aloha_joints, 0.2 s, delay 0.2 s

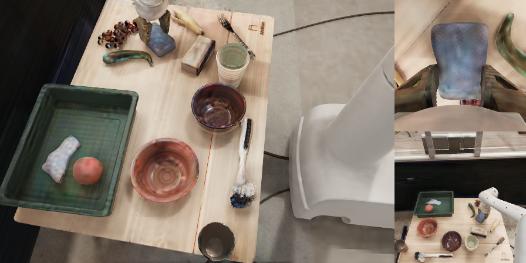R joints -15 62 48 60 -43 75 -105, 643 -222 23, -1 0 -100, 71 70 0, 60. Camera 423 479 760, 6 -46 -89, -99 -12 0
[-0.257, 1.075, 0.832, 1.051, -0.750, 1.303, -1.829, 0.39]

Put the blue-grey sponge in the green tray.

[-0.265, 0.940, 0.884, 1.106, -0.696, 1.389, -1.785, 0.32]
